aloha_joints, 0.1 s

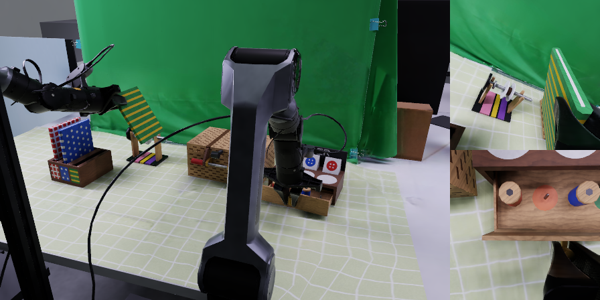R joints 1 105 -60 -5 31 12, 389 -308 40, 31 -5 -95, -15 -99 0, 13. L joints -21 85 -44 -22 -22 -15, 422 173 229, 94 -21 -27, -3 -84 54, 12. Camera -370 -413 490, 87 31 -39, 34 -94 0
[-0.365, 1.488, -0.771, -0.381, -0.386, -0.262, 0.12, 0.015, 1.839, -1.048, -0.081, 0.537, 0.210, 0.13]

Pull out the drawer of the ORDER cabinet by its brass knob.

[-0.306, 1.333, -0.690, -0.436, -0.309, -0.023, 0.00, 0.015, 1.837, -1.046, -0.081, 0.535, 0.210, 0.00]
